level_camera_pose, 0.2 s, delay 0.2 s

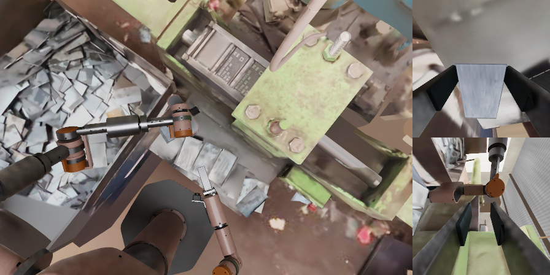R -12 1063 -15, -32 0 95, 1 -100 0, 26. L -77 1309 171, 0 100 0, 55 0 -83, 62. Camera 1329, 0 100 8, 100 0 0
R497766246468500595501400500026 L481827293500600500555500417062

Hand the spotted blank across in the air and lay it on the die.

L481822293500600500555500417055
